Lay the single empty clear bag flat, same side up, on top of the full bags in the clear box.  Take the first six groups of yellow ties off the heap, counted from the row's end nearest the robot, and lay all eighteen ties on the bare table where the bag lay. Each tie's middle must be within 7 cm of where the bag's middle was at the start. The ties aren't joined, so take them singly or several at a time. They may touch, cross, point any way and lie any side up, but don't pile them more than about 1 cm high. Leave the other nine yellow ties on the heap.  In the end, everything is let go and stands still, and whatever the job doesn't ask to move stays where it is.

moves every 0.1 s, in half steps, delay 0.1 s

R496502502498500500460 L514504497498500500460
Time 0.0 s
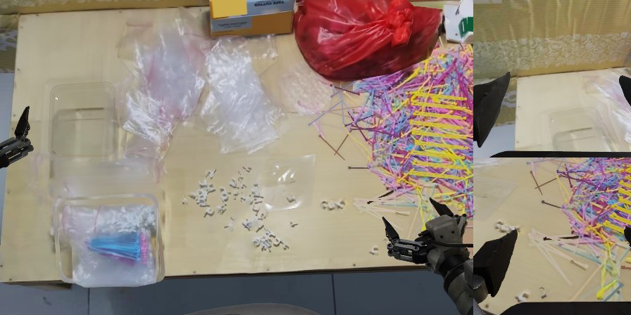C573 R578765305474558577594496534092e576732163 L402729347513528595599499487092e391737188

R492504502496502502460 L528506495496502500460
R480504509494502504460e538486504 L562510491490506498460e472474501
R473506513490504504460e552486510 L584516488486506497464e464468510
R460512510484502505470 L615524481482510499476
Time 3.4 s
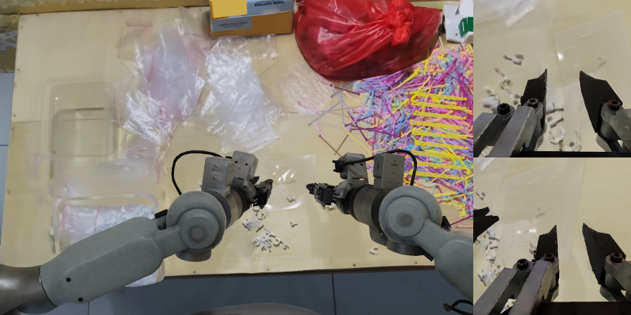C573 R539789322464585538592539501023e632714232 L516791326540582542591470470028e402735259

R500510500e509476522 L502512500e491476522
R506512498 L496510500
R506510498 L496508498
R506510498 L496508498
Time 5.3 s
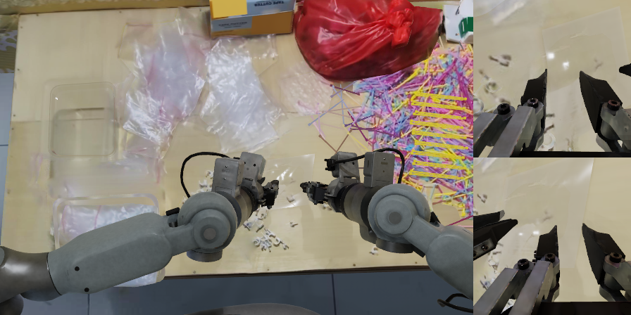C573 R536789323465586538593537500023e632713238 L519791326538582542592472472028e403732265

R488454499e511470516 L516454493
R488466501e509476514 L516466493e501486516
R490484498 L516484491e501490512
R488494495 L516494489
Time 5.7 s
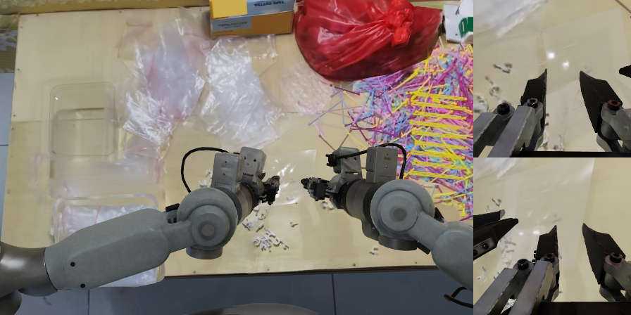C573 R536784323465586538593537501023e633709240 L519786327538582542592472472028e403730267

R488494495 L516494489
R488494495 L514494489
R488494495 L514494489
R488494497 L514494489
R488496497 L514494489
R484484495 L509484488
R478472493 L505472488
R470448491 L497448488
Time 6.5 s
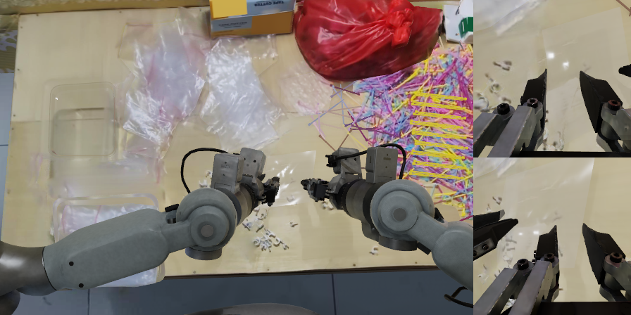C573 R536782322466586538593537500023e633709240 L518785326538582542592472472028e402728267

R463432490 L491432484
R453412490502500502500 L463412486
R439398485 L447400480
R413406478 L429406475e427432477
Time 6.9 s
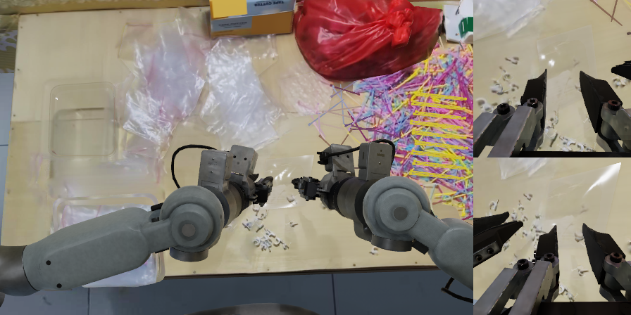C573 R529769319465586536593538499023e631712245 L513771323540582541591470471028e396723266

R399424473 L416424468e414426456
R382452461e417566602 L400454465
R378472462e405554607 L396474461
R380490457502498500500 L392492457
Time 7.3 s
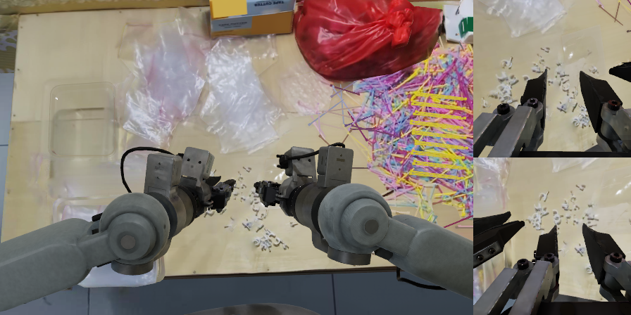C573 R509756314465586538592538499023e617724262 L494758317540582542591470471028e379709254

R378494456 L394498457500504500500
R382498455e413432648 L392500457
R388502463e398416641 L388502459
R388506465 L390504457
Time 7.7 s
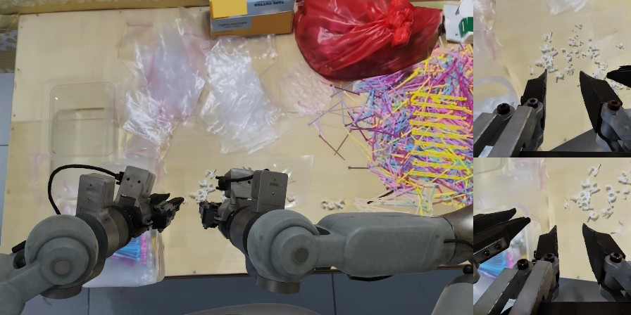C573 R487755306464585538592539498023e601722285 L473758310541581541590470469028e365697230

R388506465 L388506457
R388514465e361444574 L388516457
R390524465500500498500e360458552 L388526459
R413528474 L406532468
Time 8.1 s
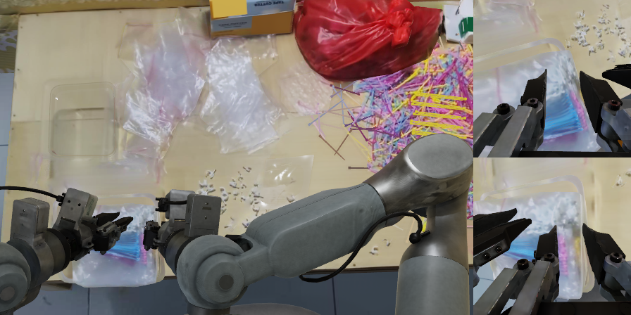C573 R464757298464585538592539499023e574710305 L451759302542581541590470468028e362676203

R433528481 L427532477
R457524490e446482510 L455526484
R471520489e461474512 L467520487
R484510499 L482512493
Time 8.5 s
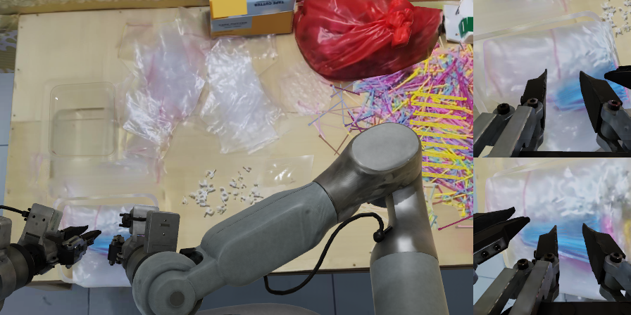C573 R449763293465586537592538499023e556707309 L435765297541581541590470469028e365666192

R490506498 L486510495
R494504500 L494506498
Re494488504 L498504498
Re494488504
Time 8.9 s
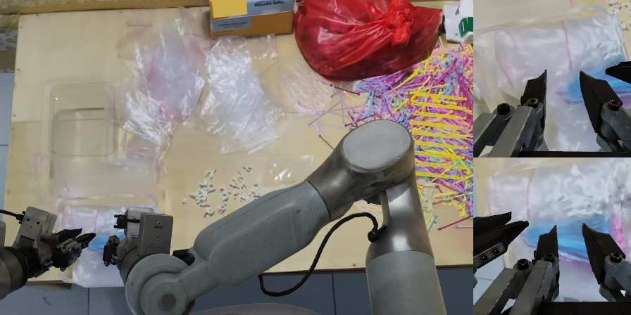C573 R447764293465586538593538499023e553706309 L433766296541582541590470469028e365665191

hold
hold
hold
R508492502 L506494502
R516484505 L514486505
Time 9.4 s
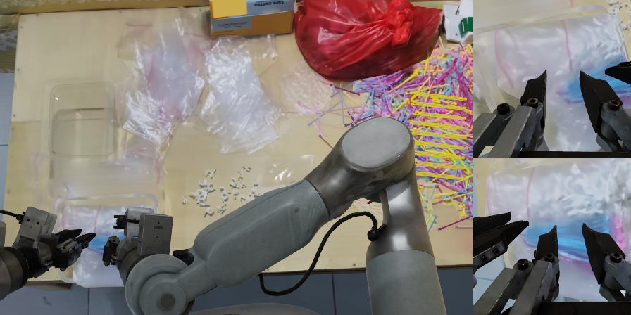C573 R447764292465586538593538499023e554704310 L433766296540582541591470470028e365665192

R539474512 L537472512
R555466517e558454509 L553464520
R577466524502502500500e586448504 L575464527502504498500
R592468532 L588468532
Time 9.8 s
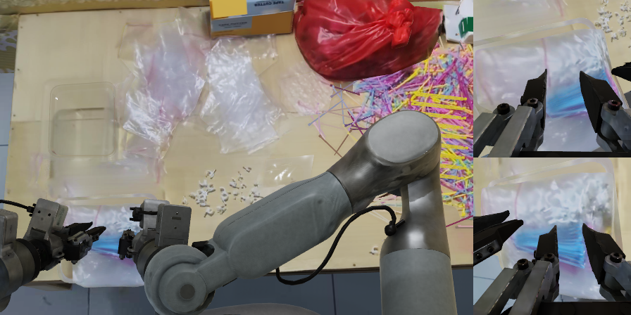C573 R454760294465586537593538499023e560700311 L438762298540582541591470471028e364668194

R599482527 L596478534
R599488529 L598484536
R601494529e634466452 L598490534
R601496529e633462438 L596492534500504500500
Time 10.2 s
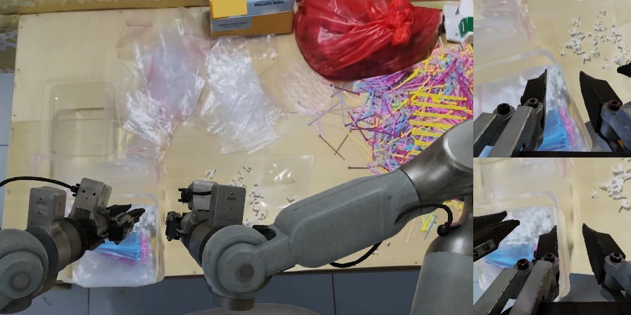C573 R473756301466586539593538498023e584694307 L456759305540582541591470470028e361683211

R603498529 L594494536e529586613
R605500529 L592496540e539574612
R603500529 L592498538
R604500531500504500500 L590500538
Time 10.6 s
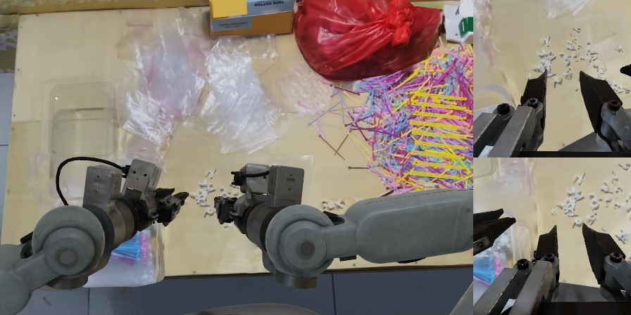C573 R496755309465585539592538499023e613688289 L478758313541582540590470469028e368702237

R601510529 L588514536
R601518529e577492380 L586526536500502500500e558528589
R595540528e559498393 L576546533e553522574
R589558528 L564558531
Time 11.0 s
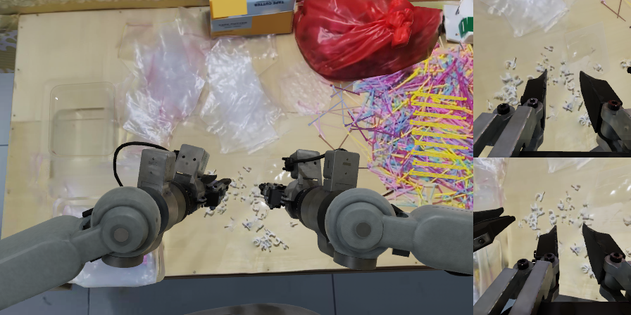C573 R516758315465585539592539499023e630684267 L496762320542582540590470468028e380711256

R575580519 L551576522
R563592515 L543586516
R546590508 L527584511
R538580504 L520574507e518514509
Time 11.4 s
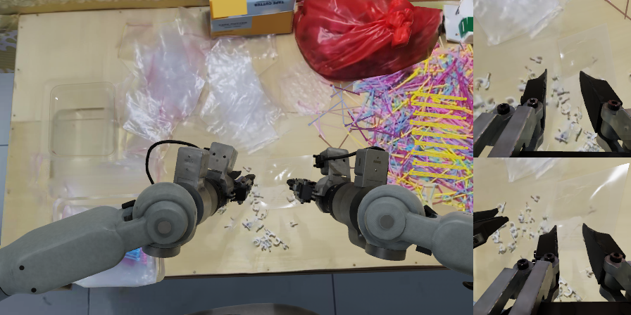C573 R529773320465585540592539499023e635684256 L507776325542582540590470467028e389718263

R526560503 L512554507e511502512
R518546501 L508538508
R510528502 L506520508
R506518500e500512496 L504514502
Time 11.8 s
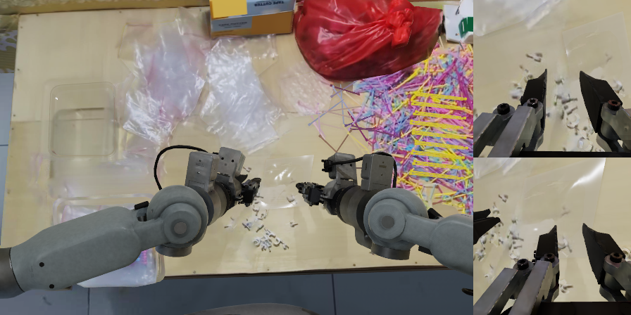C573 R534784321466585539592538498023e635686255 L509786326541582540590470468028e392720265

R502508500e500510494 L502506500
hold
hold
hold
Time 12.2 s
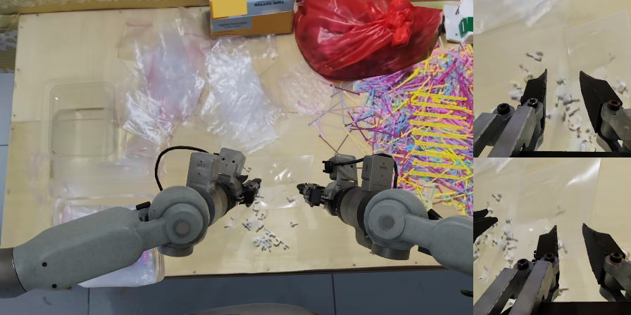C573 R534785321466585539592538497023e635687255 L510788326541582540590471468028e393721265

R506504502500502500500 L514504503500504500500
R514508503500506500500 L526508505500506500500
R514516503 L524516505
R510522502 L514520505500502500500
R506520500 L506520502
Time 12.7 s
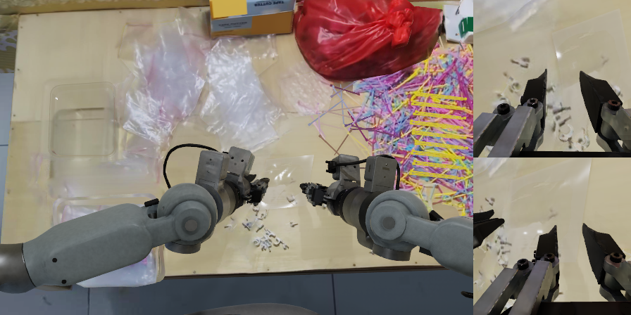C573 R536787322467585540592538495023e635687255 L514790327543582539589470465028e396722267

R502516498 L500516500e500490508
R500512498 L500510500e498486510
R500510498 L498508500
R502508498 L498508500
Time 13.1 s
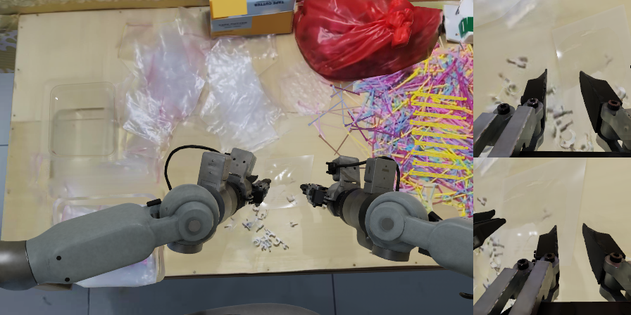C573 R536790322467585541592538495023e635688255 L515792327543582539589470465028e397721268

R504508496 L498506498
R504508496 L496506498
R504508496 L496506498
R504508496 L496506498
R504508496 L496506498
R504508494 L496506498
R504508494 L496506498
R500502496 L500502498
R498498496 L502498496
R490498496 L510498496
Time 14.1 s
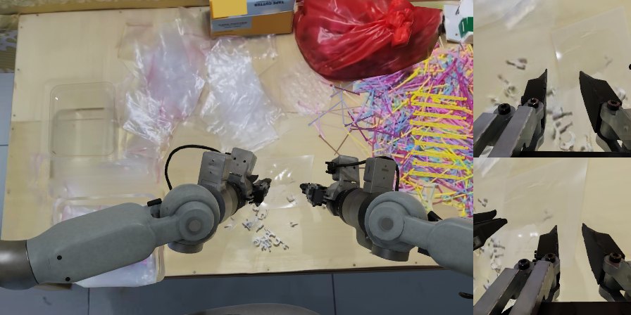C573 R536790322467585541592538495022e635688256 L515792327543582539589470465028e397721269

R482498499 L518498495
R478496501 L520496495
R480494501 L516496497
R482486501 L516486495
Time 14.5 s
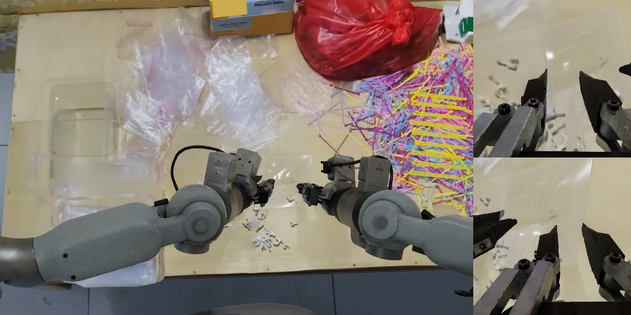C573 R534790322468586540593537494022e634689257 L517792327542582539589471465028e399722270

R482478499 L518478491
R482462501 L518462491
R484452501 L520450491
R484464501 L520462491502504496500
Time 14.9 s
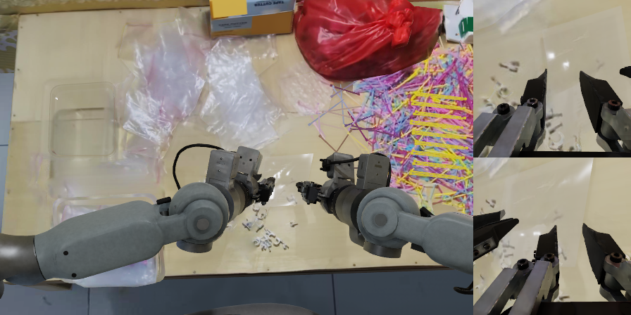C573 R534786322469586540593537494023e634689258 L517789327540583539590472467028e399721271

R484482499 L518480489502504496500
R484490495 L517490487500504496500e500492506
R484490497 L517490487500504496500e500492506
R484490497 L517490487498504496500
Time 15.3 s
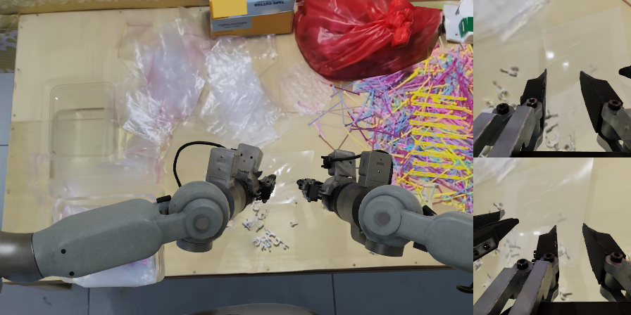C573 R534784323469586540593536494023e635688257 L517786328540582540590472466029e399720272

R484490497 L517490487498504496500
R482490497 L518490489500504496500
R482490497 L518490489500504496500
R482490497 L518490489500504496500
R480482497 L513484487500504496500
R478476497 L511476487
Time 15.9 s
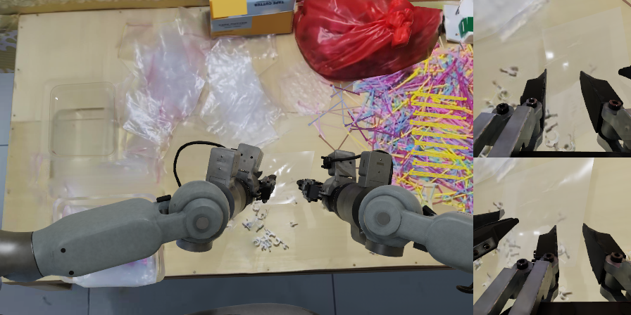C573 R534784322469586540593536494023e635687257 L517786328540582540590472466029e399719272

R472462495 L505462486
R470450493 L503450484
R462432492 L495432482
R455420490 L489420478
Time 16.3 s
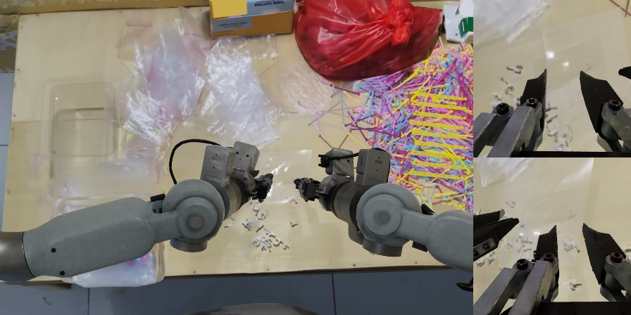C573 R532778321469586540593536493023e634687258 L515780327540583539590472466029e396716271

R435410485502496504500 L471410473500502496500
R419404478502494504500 L454406468
R399418471502494506500 L436420463
R388436467504494506500e444544589 L424436457
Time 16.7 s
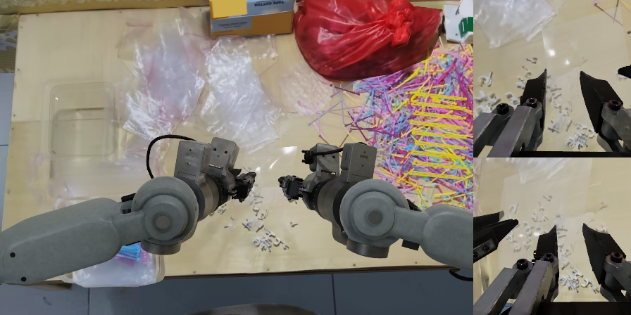C573 R521762318469587539593536493023e631688265 L504765323540583539590472468029e386708266

R382462459502492504500e425558602 L418462450500502496500
R378478458500494504500 L414476450
R378490456500494504500 L413490446
R378494458502494504500 L414492448
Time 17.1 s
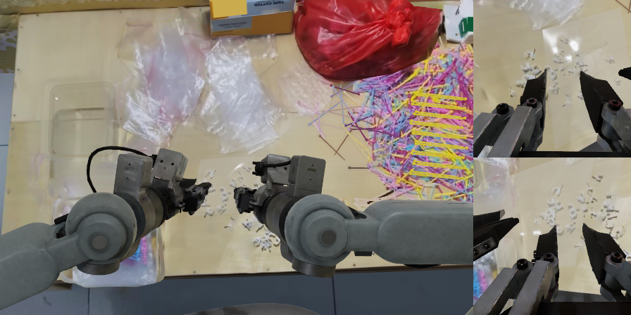C573 R503756312469587539593536494023e618696282 L486759317540582540590471468029e372700249

R382494459502496504500 L415494446500502498500e454434370
R382494461500496504500 L415494446
R382498465e363488572 L415498446
R382500467502496502500e361474562 L416502448
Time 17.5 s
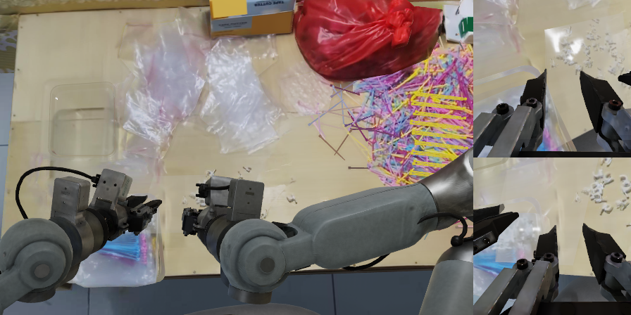C573 R480756303467586538593537496023e592703300 L463758309539582541591472469029e362687222

R387506471504496502500 L415512446498502496500
R387514471504496504500 L416522448
R407518478 L438526455496500496500
R427520485e420490510 L456526464496500496500
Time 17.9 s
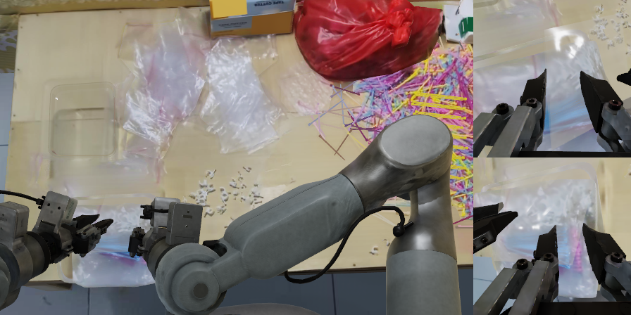C573 R456760294466586538593537498024e563702310 L440761300539582542591473469029e363673196

R450516494e446482508 L481520473496502494500
R464508502 L493514480498502494500
R474502503 L505508484e502482500
R478498503 L509504486e500484504
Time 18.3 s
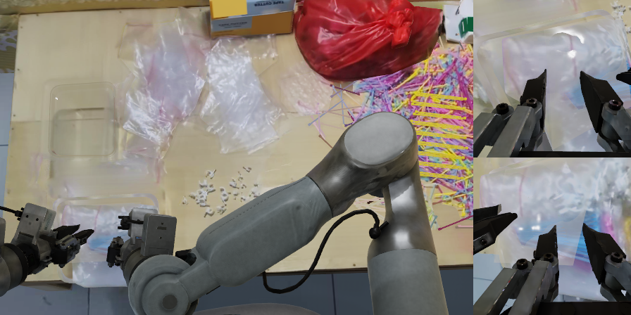C573 R449764292467586537593537498024e553701311 L432766297539582542591472469029e365668190

R484494505 L516500489
R486492505e496488504 L520498491
R488492507e496488504 L520496491
R488490507 L520496493
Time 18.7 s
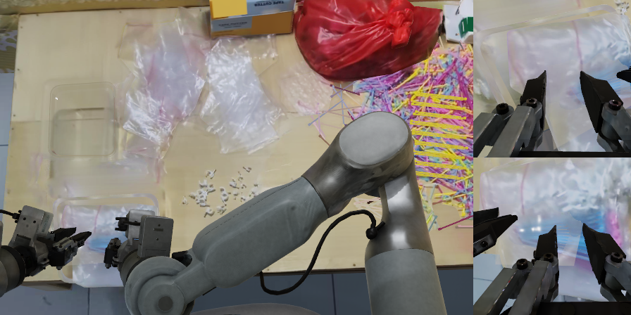C573 R448765292467586538593537498024e551701311 L431767297539582542591472470029e365666190

R488492505 L522496491
R488492505 L522496491
R488492507 L522496491
R490490506 L522496493
R508486504502498504539 L504496494
R524480501502498504539 L486496497
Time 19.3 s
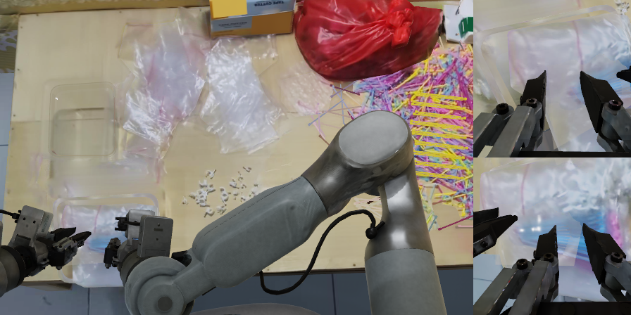C573 R448765292467586538593537498024e551700311 L431767297539582542591472470029e365666190

R538470498500500502529 L472482501502498502500
R544466494500500500511 L470468507504496506500
R564458495502490496500 L473446517510498508500
R584456496504478492500e592438500 L461434528514498509500e517462473
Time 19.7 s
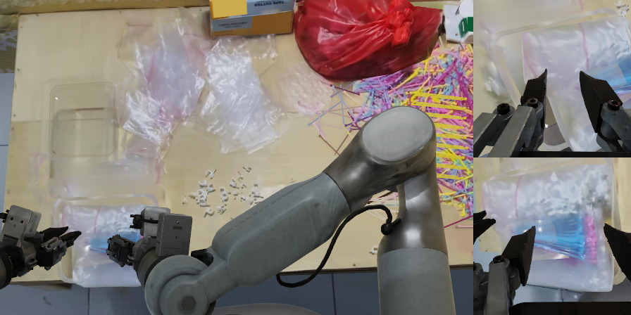C573 R456759292465586538593537500062e561696311 L426762297539582543591473469028e367663187

R606468503506472490500e631430484 L452438536514496509500e513462483
R625482508506468490500 L448448542512496509500
R635502512503466488500 L452462540510496508500
R633510518505468486500 L456468536510498508500
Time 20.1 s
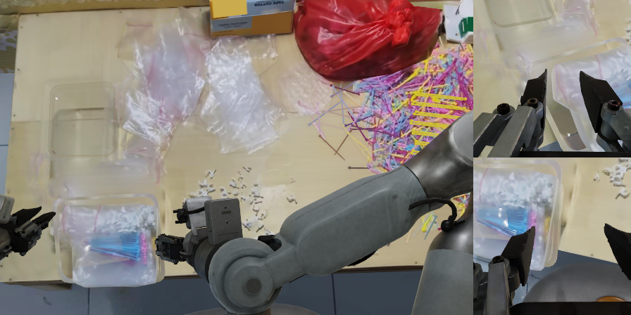C573 R478754293464587533593530522062e588685305 L417751304533579551593481470028e369658183

R631516524505468486500 L471478523508498506500e504482504
R628516532505468488500 L481486517506498504500e504476506
R628520542503470486500 L492496504
R626522544503470486500 L496496502
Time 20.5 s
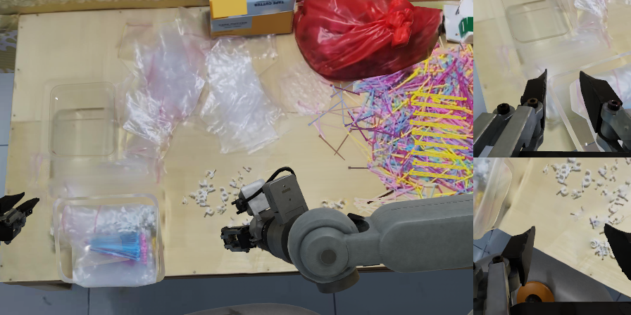C573 R504757298465590526586520547062e620679283 L412748308529578555594486470028e369656184

R627522552505472488500e576498370
R628524550505472488500e544414404
R626524548503472486500 Le502480508
R647526553505464482500e486316457 Le502476510
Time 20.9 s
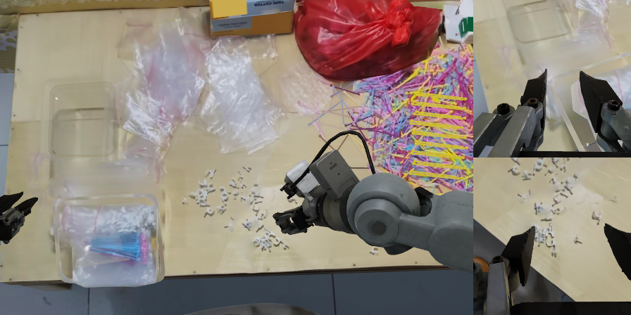C573 R524761306466591523575512565062e633672262 L411747309529578556594486470028e369656184

R681530564505460478500e495360440
R707532571507458476500e503402432
R715532568505460476500e501428444
R695530559503462478500e489440474
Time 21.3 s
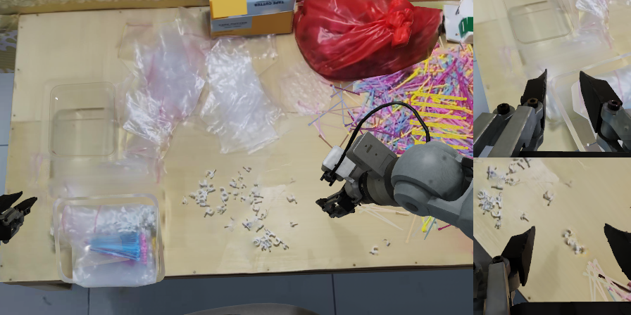C573 R547766316469593519556502583062e632653256 L411747309529578556594486470028e370653185

R667526556503468480500 Le503476512
R641522554505470484500 Le505474512
R628524550505470486500
R628530546503470486500
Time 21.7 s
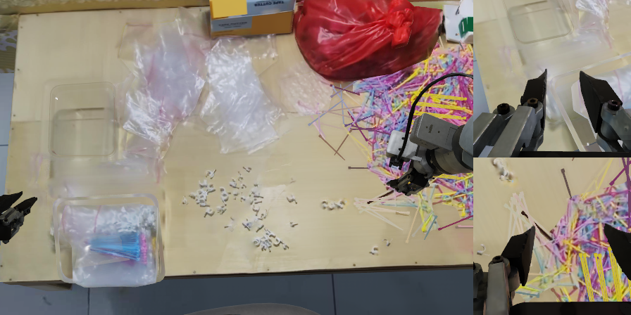C573 R578771327476596515531493595062e630645255 L411747309529578556594486470028e370651186

R610538535503478488500e508532510
R593544524504484490500e518546501
R554542509500492498500 Le505478512
R538536504 Le505476512
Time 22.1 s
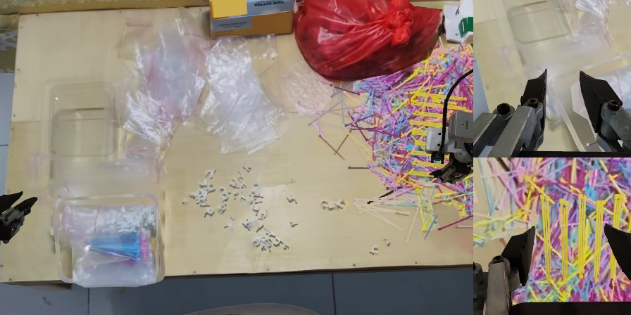C573 R599779333482597514514489598062e630649257 L411747309529578556594486470028e370650186

R522526499e512528495
R512518497e514526489
R502506500
hold
